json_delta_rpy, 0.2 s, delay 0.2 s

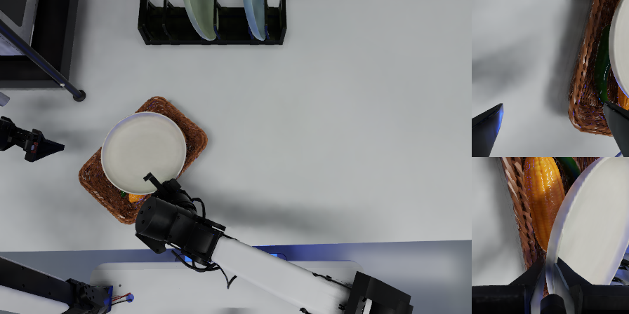R 256 133 98, 56 40 -72, 56 46 69, 5. L 344 390 132, 10 -47 -88, -37 -84 40, 89. Camera 154 -20 767, 24 0 -97, -1 -100 0

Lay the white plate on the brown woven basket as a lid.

{"right": {"position": {"x": -0.2, "y": 0.5, "z": -3.4}, "rotation": {"roll": 0.3, "pitch": -0.2, "yaw": -0.2}, "grip": 0.00}, "left": {"grip": 1.00}}
